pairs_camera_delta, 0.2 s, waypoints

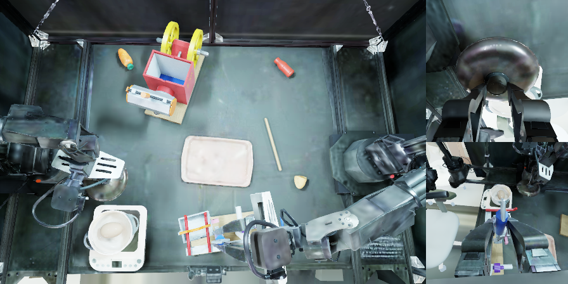R 12 179 496, -89 20 40, -14 -97 19, 15. L -282 94 679, -12 53 84, 98 19 2, 23. Camera 850, 4 -22 -97

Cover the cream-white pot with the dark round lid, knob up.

R: position x=+0 y=+0 z=+0 rotation rx=+0.0 ry=+0.0 rz=-0.1 grip=-15 | L: position x=+4 y=+39 z=-12 rotation rx=+0.0 ry=+1.1 rz=+1.3 grip=-23
